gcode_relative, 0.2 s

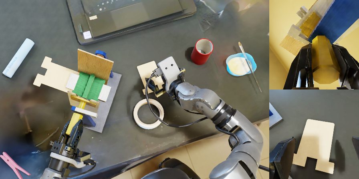R 358 -199 60, 78 8 -62, 6 -100 -5, 79. L 314 93 172, 67 -74 1, 61 55 -57, 26. Camera 96 35 979, 26 -15 -95, -49 -87 0

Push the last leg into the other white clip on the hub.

T1 G91 G1 X-1.0 Y4.9 Z-4.7 A-0.9 B2.2 C-4.7 S79.8
T2 G91 G1 X0.0 Y0.0 Z0.0 A0.0 B-0.1 C-0.1 S0.0
